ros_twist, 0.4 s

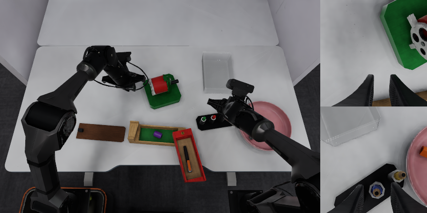R 322 -252 136, 46 -19 -87, -39 -92 0, 30. L 414 112 117, 2 -26 -96, -13 -96 26, 17. Camera -4 -4 876, 41 0 -91, 0 -100 0

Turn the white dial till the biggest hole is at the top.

right_twist: {linear: {x: 0.000, y: 0.000, z: -0.001}, angular: {x: 0.00, y: 0.00, z: 0.00}}
right_gripper: {position: 0.031}
left_twist: {linear: {x: 0.055, y: 0.031, z: 0.012}, angular: {x: -0.08, y: -0.31, z: -0.61}}
left_gripper: {position: 0.002}
